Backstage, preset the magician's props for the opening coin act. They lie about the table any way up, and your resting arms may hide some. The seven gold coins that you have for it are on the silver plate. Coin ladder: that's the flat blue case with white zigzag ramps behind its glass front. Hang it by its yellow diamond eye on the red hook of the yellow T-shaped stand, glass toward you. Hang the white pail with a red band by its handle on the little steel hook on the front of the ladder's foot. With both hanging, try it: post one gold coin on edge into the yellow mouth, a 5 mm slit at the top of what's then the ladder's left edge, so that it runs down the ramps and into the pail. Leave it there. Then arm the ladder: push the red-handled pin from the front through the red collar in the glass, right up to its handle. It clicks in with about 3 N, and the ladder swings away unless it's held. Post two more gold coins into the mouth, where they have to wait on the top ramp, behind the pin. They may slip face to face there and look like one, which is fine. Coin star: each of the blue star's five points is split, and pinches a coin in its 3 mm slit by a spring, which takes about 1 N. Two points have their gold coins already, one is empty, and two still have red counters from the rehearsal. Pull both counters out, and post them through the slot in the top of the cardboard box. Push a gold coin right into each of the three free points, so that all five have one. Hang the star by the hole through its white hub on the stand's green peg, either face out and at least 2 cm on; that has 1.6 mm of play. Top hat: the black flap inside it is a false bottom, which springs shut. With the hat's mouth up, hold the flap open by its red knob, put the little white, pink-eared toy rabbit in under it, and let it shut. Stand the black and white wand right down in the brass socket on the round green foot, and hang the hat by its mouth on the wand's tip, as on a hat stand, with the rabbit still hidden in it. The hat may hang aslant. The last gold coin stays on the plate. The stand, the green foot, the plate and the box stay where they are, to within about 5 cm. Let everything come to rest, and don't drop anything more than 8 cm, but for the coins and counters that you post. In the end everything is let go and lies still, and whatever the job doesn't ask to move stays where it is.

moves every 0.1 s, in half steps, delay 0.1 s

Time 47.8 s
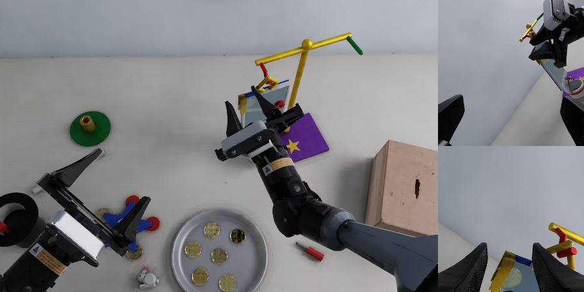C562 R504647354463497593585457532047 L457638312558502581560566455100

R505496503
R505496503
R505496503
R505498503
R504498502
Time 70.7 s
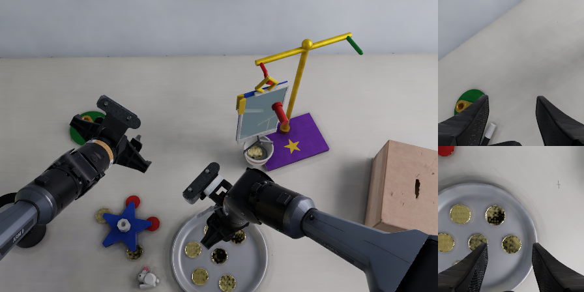C562 R497697307490599510562498579046 L440679350506573568586531459048

R485558430479474479500 L409568373439454501500
R492542449486480484500 L424564360436456498500
R496522471491488491500 L451556346435462492500
R500512482493494492500 L470550338433466487500
R501508489494498495500 L491536351439474483500
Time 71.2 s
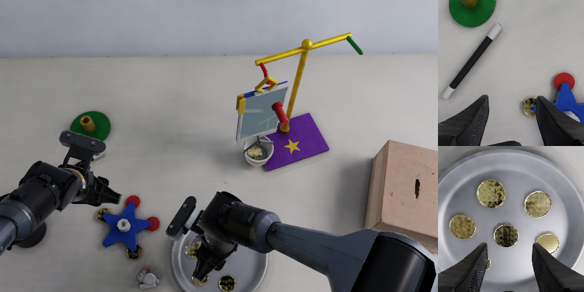C562 R494705298497600502551499586046 L424692320491597524597514479048

R503506490496498496500 L506526367447480481500
R503506490496498496500 L513514402461488483500
R503506490496498496500 L513508428473492487500
R502506492 L509504460486496493500
R503504495 L505502476493498496500
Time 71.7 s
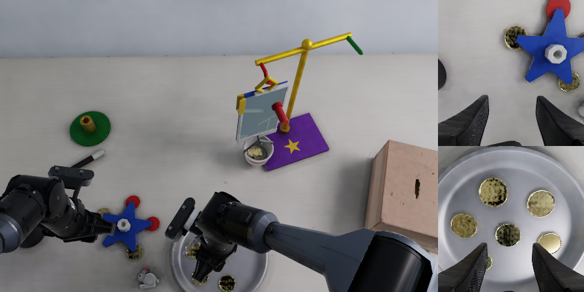C562 R494705297499600501550500586046 L426694305499600503599502485048

L503502486
L502502487
L503502490
L503502490
L502502492
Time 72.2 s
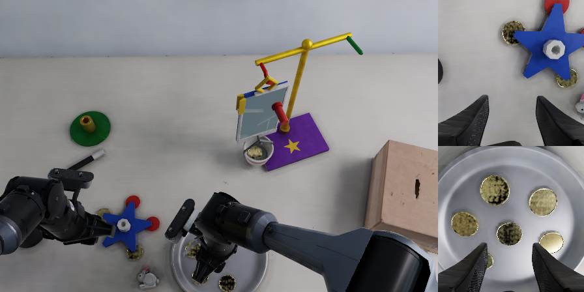C562 R494705297499600500550500586046 L426694304499600502599501486048

L501502494
hold
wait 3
R500508500
R500518500
R498534499
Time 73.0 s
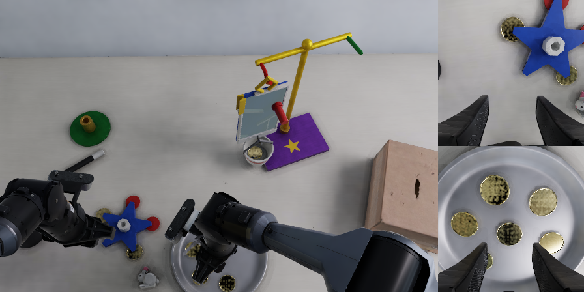C562 R495707297500600500550500586046 L426694303499600502599501486048

R501546498
R498540499
R497530501
R496516503
R496508503
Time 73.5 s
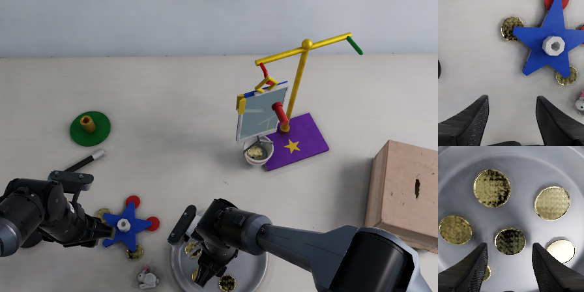C562 R495713297500600499550500586046 L426694303499600502599501486048

R496504503
R497504501
R497504501
hold
hold
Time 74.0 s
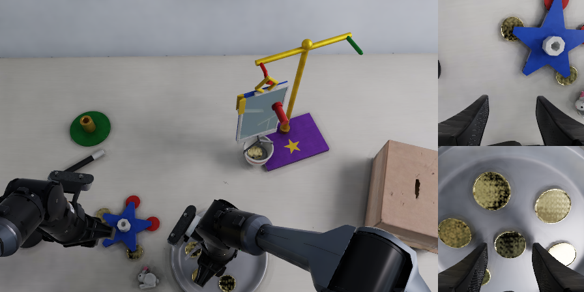C562 R495713297500600500550500586046 L426694303499600502599501486048

hold
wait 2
R500502500
R500504500
R500506500
R500506500
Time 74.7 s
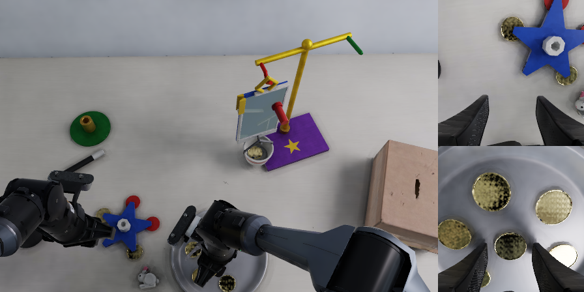C562 R495714297500600500550500586046 L426694303499600502599501486048

R500504500
hold
hold
hold
R500500500500502500478
R500500500500502500478
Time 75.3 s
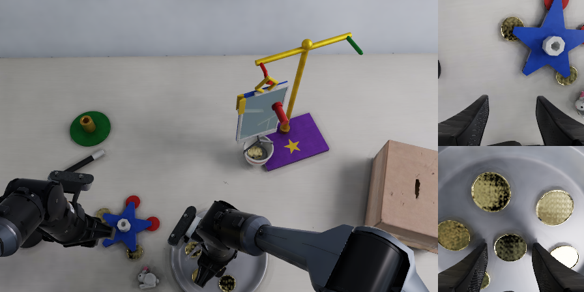C562 R495714297499600500550500586035 L426694303499600502599501486048

R502502501500502500490
R502502501500500500493
R502500501500500500493
R502500501500500500493
R502494501
R502488501
R496474503501500503490
R491458505502500505490
R470444516508498520490
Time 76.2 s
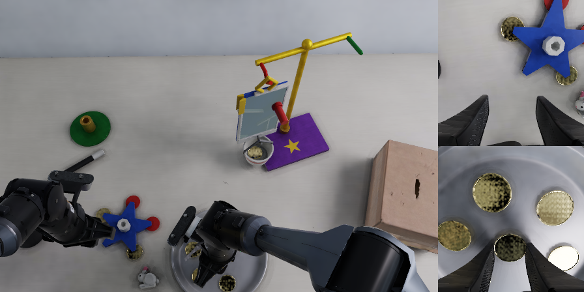C562 R494712297498600501550501586032 L426694303499600502599501486048

R451436527513496533490
R423432551524494552490
R405430571534494566490
R406416596550498571490
R412402611558502573490
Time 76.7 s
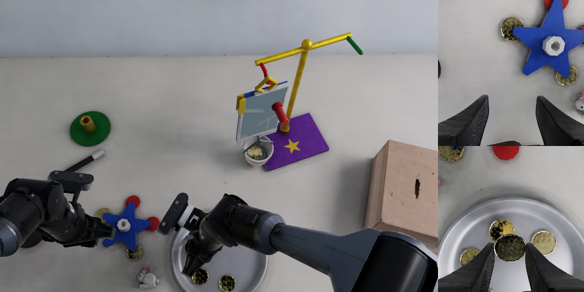C562 R478701308462590519547502588032 L426694303499600502599501486048

R437384623567510569490
R461370628572516562490
R494360626575522552490
R516354622575526546490
R545354612574532534490
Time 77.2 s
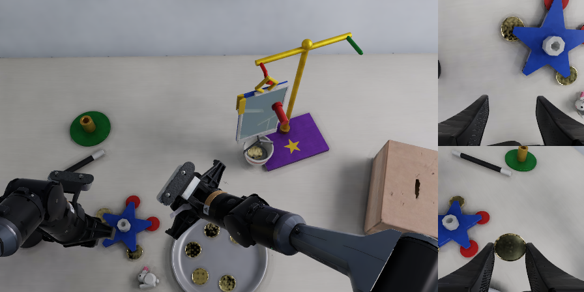C562 R472680332438551560560481578032 L426694303499600502599501486048

R565354603573538529490
R585358589570542521490
R600362578567544518490
R599380558559540511490
R592396543552538508490
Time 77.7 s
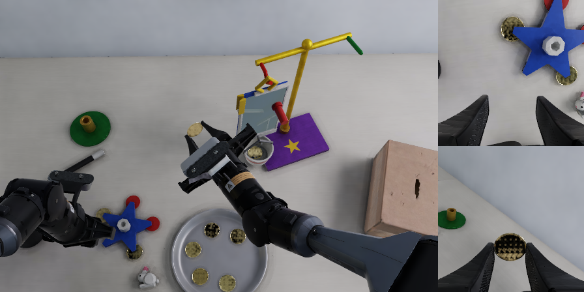C562 R487658347453514587579463549032 L426694303499600502599501486048

R569420527538528505490
R552438517527520504490
R531458509514512503490
R518470504508506502490
R510476503506504501490
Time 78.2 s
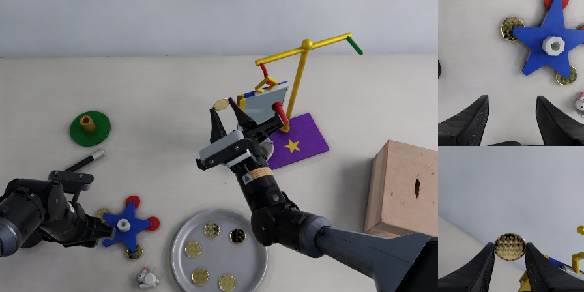C562 R496650351464499593585458532032 L426694303499600502599501486048

R507478504506502501490
R507478504
R505480503
R505482503
R502486501
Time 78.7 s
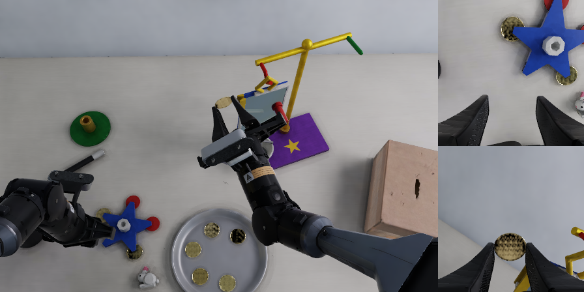C562 R497648351465497594585458531032 L426694303499600502599501486048

R500492500
R497494501
R497496501
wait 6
R504502502
R506500501
R512500504
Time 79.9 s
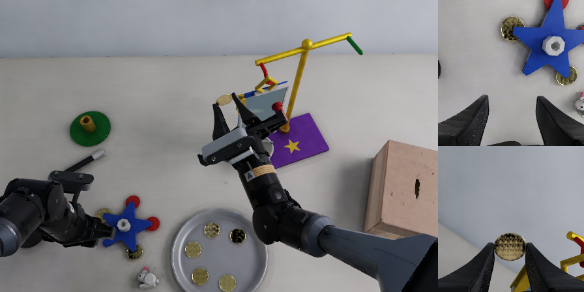C562 R497647352465496594585457530032 L426694303499600502599501486048

R515500505499500502490
R522504506
R524508505
R524510505
R524512505
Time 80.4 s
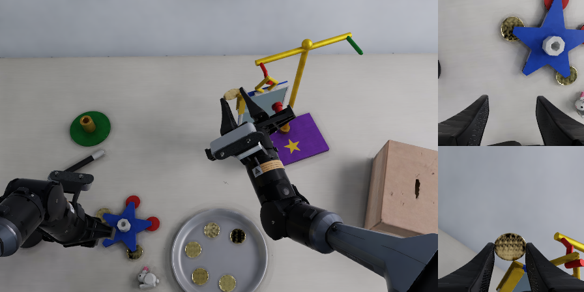C562 R501645353466494594586457528032 L426694303499600502599501486048

R520514505495498502490
R516514503495498502490
R511514501495498502490
R507514499493498501490
R504516497493498501490
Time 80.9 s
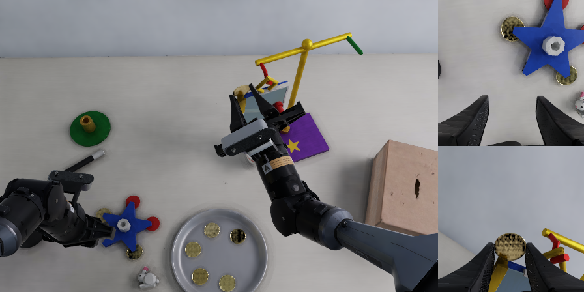C562 R504645355465493594586458529032 L426694303499600502599501486048

R501516498494498499490
R501514498
R501514498
R499516497
R499514497
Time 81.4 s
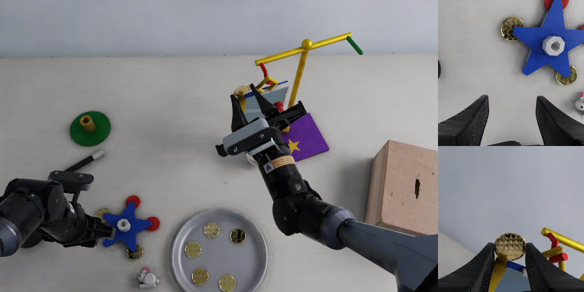C562 R505645355465494594586458530032 L426694303499600502599501486048

R499512497
R499510497
R498506499
R498504499
hold
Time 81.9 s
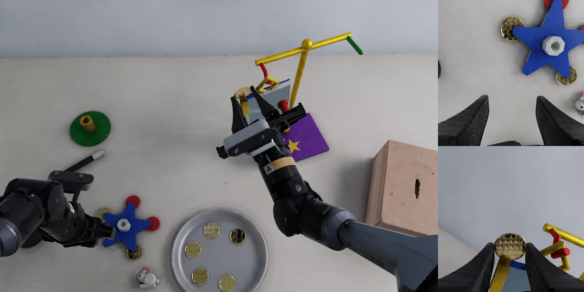C562 R505646354465495594586458530032 L426694303499600502599501486048

hold
hold
hold
hold
R500502500500500500514
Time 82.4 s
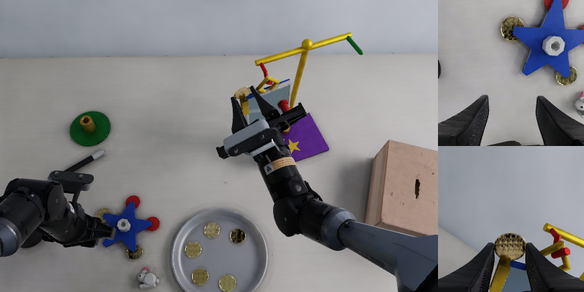C562 R505646354465496594586458530032 L426694303499600502599501486048

R500500500500500500509
hold
R504496502
R504494502
R504494502
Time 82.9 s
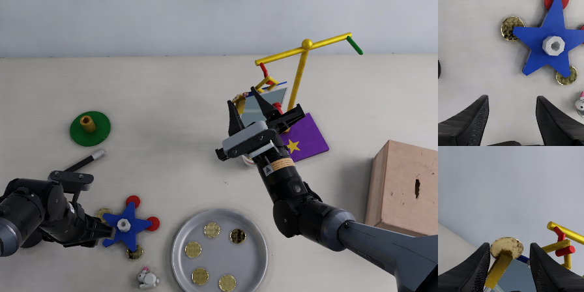C562 R504647354464497593585458531041 L426694303499600502599501486048

R504496502
R504496502
R502494501
R502496501
R502496501
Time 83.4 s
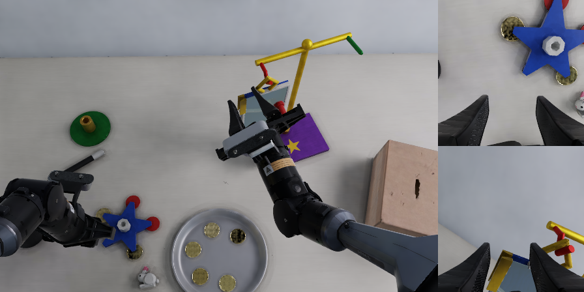C562 R504647354464497593585458531041 L426694303499600502599501486048

R502496501
R502496501
hold
hold
hold
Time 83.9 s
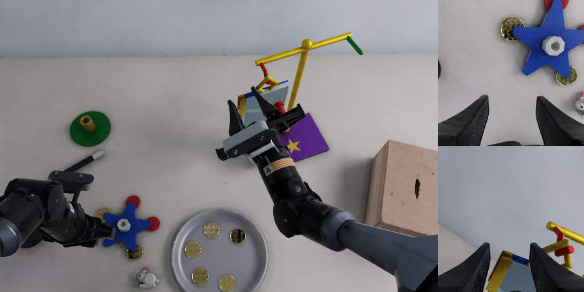C562 R504647354464496593585458531040 L426694303499600502599501486048

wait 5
R503498495
R506500487
R505504471497498501500
R502508459494496504500
R481528448484488505500
R456548440472478506500
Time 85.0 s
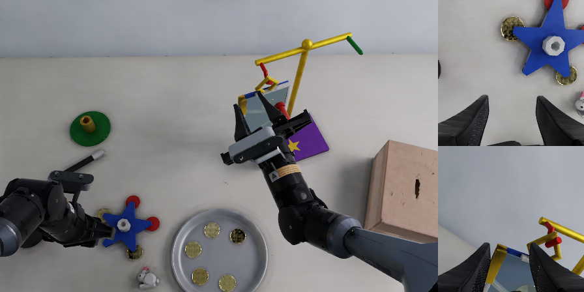C562 R506648349464497593586461533040 L426694303499600502599501486048

R422578432454468508506
R399600428438460507506
R387620417425456503500
R387626409420456499500
R399632392415462492500
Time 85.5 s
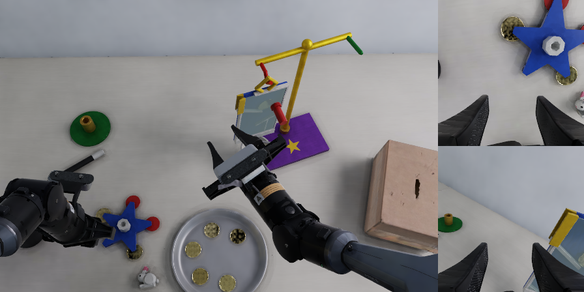C562 R490664337445526579579485560046 L426694303499600502599501486048

R412638381413466486500
R438638367411474476500
R458638359410480469500
R491630351412490457500
R515624347412496448500
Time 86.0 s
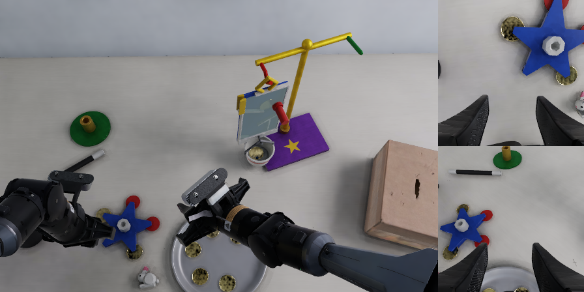C562 R479689313442570542570516570046 L426694303499600502599501486048

R552608354420508436500
R576594359428512424500
R590568381443516425500
R594546404458516428500
R578526432474512445500
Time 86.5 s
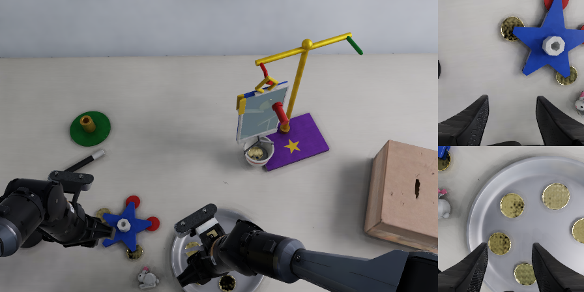C562 R492704287484599505585511552046 L426694303499600502599501486048

R562514450484510456500
R540508468492504471500
R526506479494500481500
R517506484495496487500
R514504485496496489500
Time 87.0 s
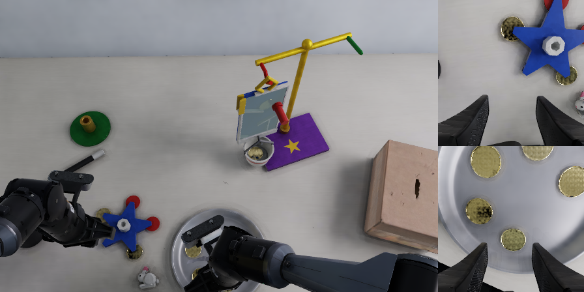C562 R496705284494600502588504548046 L426694303499600502599501486048

R513504487496496489500
R514504485496496489500
R512504488497496492500
R509502491498496495500
R504500496
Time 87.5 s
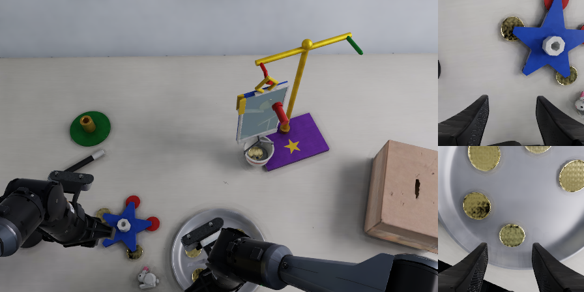C562 R498705283498600501587502549046 L426694303499600502599501486048

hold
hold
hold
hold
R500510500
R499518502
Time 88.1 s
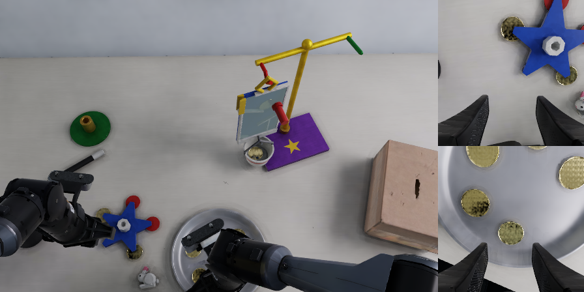C562 R498706282499600500587501549046 L426694303499600502599501486048

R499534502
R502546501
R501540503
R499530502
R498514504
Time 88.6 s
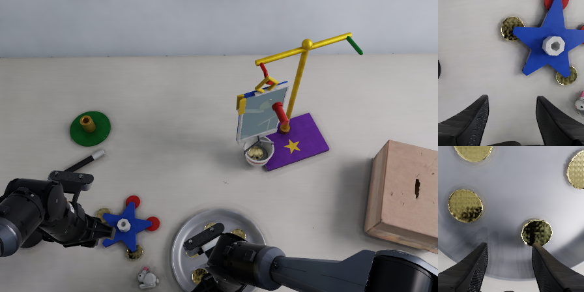C562 R499712282500600500587500549046 L426694303499600502599501486048

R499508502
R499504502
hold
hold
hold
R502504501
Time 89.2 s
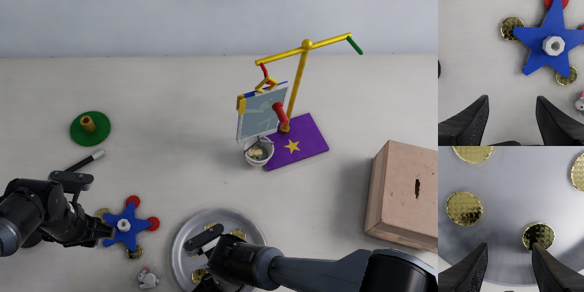C562 R498713282500600500587500550046 L426694303499600502599501486048

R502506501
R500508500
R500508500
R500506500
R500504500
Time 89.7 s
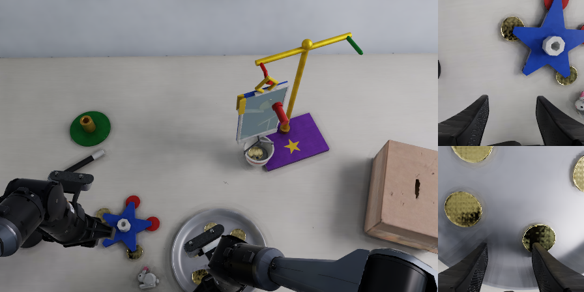C562 R498714282499600500587500550046 L426694303499600502599501486048

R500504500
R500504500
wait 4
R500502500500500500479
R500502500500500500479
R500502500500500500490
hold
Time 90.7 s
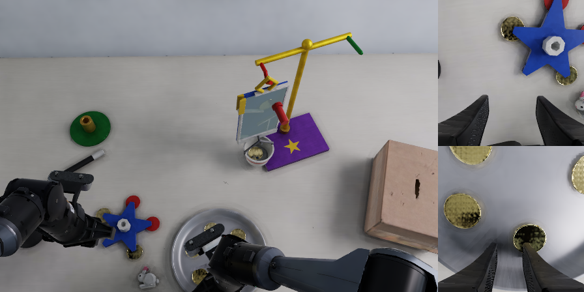C562 R498714283499600501587501550026 L426694303499600502599501486048

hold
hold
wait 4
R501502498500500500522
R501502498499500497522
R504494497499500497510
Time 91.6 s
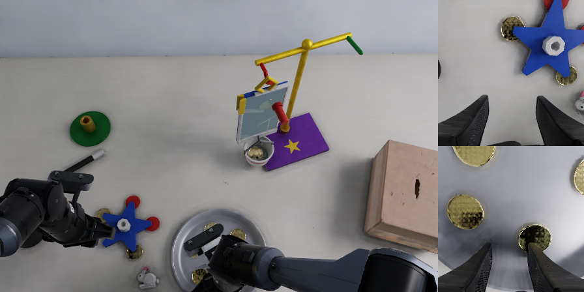C562 R497714283498600501587502550046 L426694303499600502599501486048

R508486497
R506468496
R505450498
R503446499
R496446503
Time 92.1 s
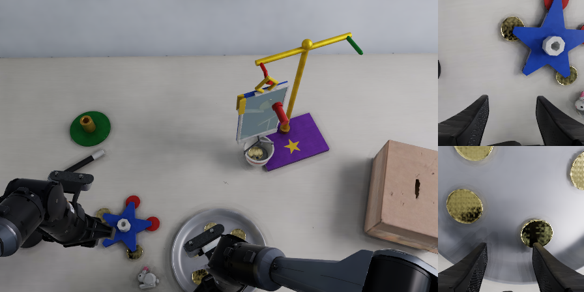C562 R499711282500600500587500550047 L426694303499600502599501486048

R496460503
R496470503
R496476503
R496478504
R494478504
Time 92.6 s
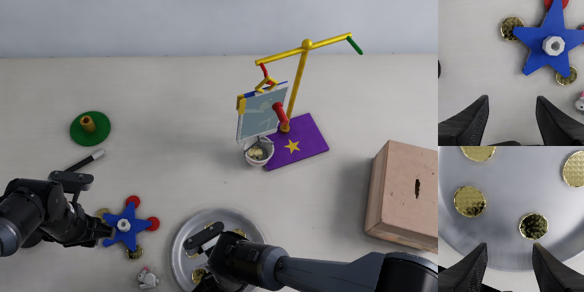C562 R499708282500600500587500550047 L426694303499600502599501486048

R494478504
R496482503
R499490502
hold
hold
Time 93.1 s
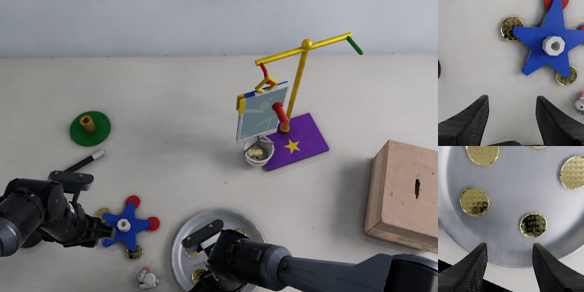C562 R498706282499600500586500550047 L426694303499600502599501486048

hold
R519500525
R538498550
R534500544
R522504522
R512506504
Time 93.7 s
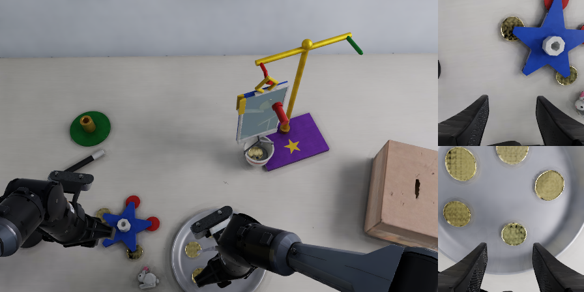C562 R502705289498600501587501549047 L426694303499600502599501486048

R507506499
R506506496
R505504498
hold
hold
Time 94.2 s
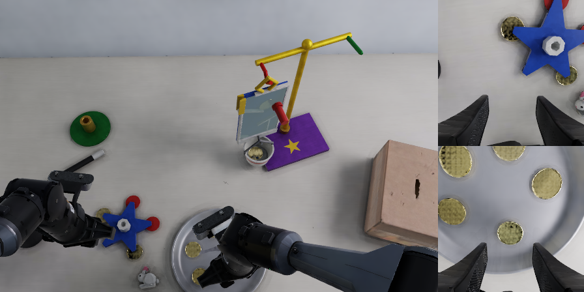C562 R503706288500600500586500550047 L426694303499600502599501486048

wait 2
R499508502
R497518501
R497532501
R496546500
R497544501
